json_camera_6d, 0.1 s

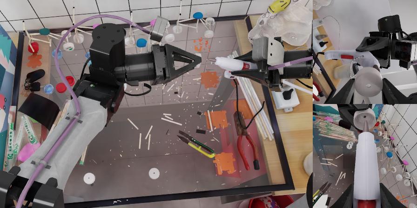R 179 -82 652, -88 -3 47, 9 -99 12, 23. L 76 -87 625, 98 -12 15, 14 -10 -99, 29. Camera 853, 0 -38 -93
{"right": {"position": [0.179, -0.082, 0.652], "rotation": [-0.461, -0.148, -0.875, 0.092, -0.989, 0.119], "gripper": 0.023}, "left": {"position": [0.076, -0.087, 0.625], "rotation": [-0.129, -0.988, 0.086, 0.137, -0.103, -0.985], "gripper": 0.029}}

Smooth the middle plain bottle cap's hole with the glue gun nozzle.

{"right": {"position": [0.175, -0.080, 0.649], "rotation": [-0.461, -0.137, -0.877, 0.080, -0.990, 0.112], "gripper": 0.009}, "left": {"position": [0.078, -0.089, 0.612], "rotation": [-0.127, -0.991, 0.039, 0.113, -0.053, -0.992], "gripper": 0.023}}
